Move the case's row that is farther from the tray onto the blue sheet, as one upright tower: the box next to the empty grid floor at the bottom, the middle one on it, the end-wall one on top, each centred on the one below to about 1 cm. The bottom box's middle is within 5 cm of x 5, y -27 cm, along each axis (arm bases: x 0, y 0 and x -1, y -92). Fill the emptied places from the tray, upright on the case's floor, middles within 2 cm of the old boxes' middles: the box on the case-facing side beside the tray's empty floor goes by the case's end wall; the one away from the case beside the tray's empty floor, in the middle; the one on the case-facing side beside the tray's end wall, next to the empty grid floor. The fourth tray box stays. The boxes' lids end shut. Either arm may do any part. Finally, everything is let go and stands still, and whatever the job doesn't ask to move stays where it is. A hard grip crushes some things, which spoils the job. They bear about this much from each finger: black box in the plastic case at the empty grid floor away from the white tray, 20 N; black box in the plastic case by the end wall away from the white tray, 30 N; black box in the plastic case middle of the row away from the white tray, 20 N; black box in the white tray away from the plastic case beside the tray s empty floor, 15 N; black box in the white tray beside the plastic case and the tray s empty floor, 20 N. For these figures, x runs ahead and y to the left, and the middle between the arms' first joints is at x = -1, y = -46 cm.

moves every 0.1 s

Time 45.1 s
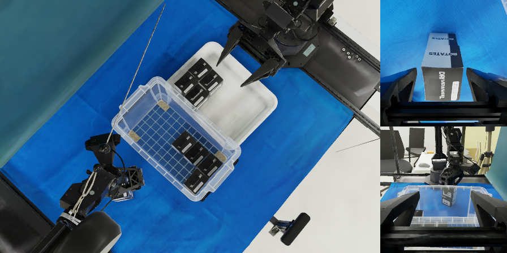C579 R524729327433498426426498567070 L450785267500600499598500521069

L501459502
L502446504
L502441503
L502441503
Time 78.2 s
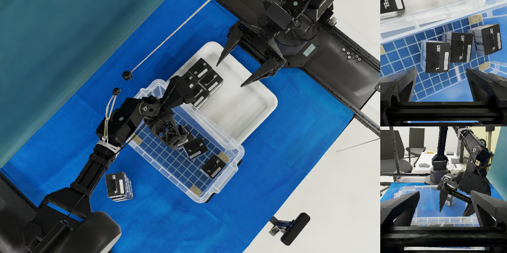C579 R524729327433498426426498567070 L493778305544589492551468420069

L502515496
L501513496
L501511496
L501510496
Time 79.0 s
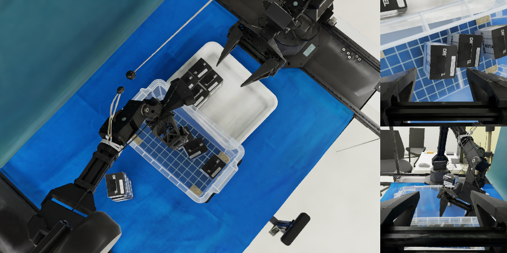C579 R524729327433498426426498567070 L493785305544589492551468420069

L501502495
L501502495
L501501495
L501500495
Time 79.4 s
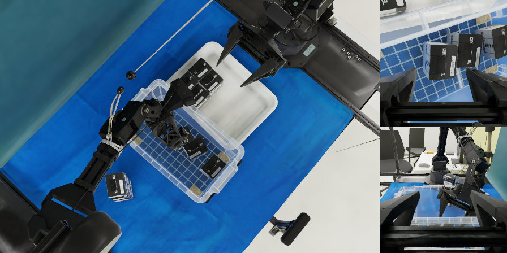C579 R524729327433498426426498567070 L493785305545589492551468420069

L501500496
L501499497
L502498498
L501497500
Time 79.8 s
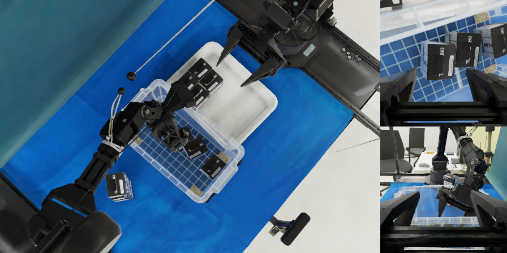C579 R524729327433498426426498567070 L494786304545589491550467420069

L500498500
L499498500
L500497501
L500497501
L500497501
L500497501
hold
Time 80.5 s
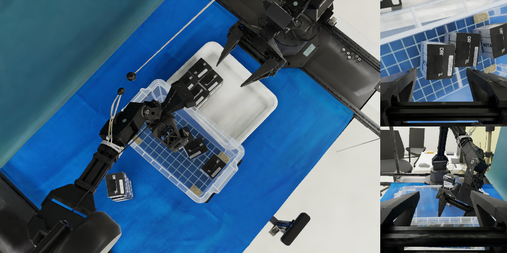C579 R524729327433498426426498567070 L494786304545589491550467420069

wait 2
L500502500
L501506499
L502508498
L501511496
L501512496
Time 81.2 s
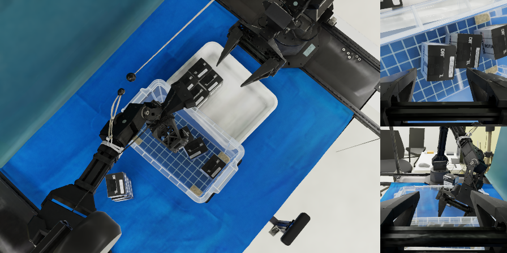C579 R524729327433498426426498567070 L494787304546589492550467420069

L502513495
L502513495
L503514494
L503513492498498501500
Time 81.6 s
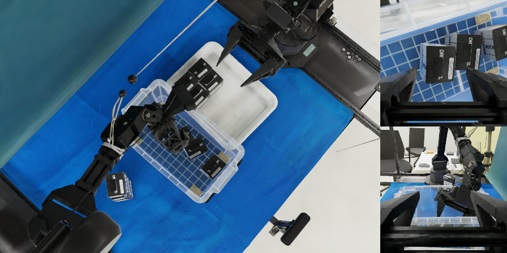C579 R524729327433498426426498567070 L494788303546589493550468420069

L504512491498495501500
L506509491498492501500
L506506490499492501500
L504503492500494500500
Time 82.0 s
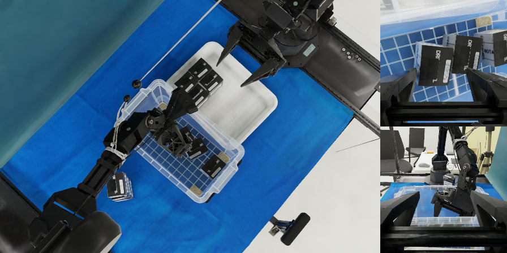C579 R524729327433498426426498567070 L496791301546589496557467425069

L504503492500494500500
L505503492500492500500
L505503491499491500500
L506503490499491500500
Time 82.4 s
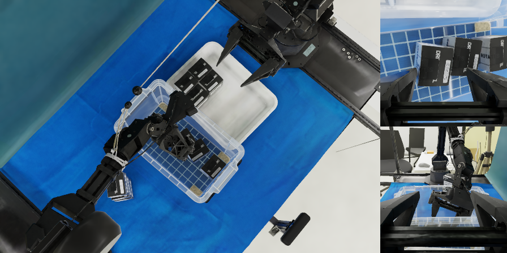C579 R524729327433498426426498567070 L497791299546589501564467431069

L505503492499494501500
L505503492500495501500
L504504491500493501500
L504504492500494501500
